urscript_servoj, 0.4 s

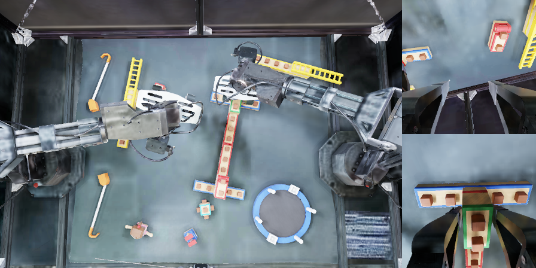R joints -30 16 11 -1 62 72, 202 -111 50, 2 -2 -100, -18 -98 2, 30. L joints 12 10 5 25 70 110, 179 67 162, 41 -3 -91, 27 96 9, 49. Camera 0 -7 853, 11 1 -99, 0 -100 -1
servoj([-0.5252, 0.2878, 0.1904, -0.0191, 1.0738, 1.2527]) # right
rq_move(130) # right
servoj([0.2130, 0.1719, 0.0832, 0.4339, 1.2231, 1.9285]) # left
rq_move(54) # left

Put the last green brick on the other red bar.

servoj([-0.5301, 0.3036, 0.2006, -0.0165, 1.0753, 1.2463]) # right
rq_move(255) # right
servoj([0.3489, 0.0453, 0.3433, 0.3388, 1.0481, 2.0971]) # left
rq_move(49) # left
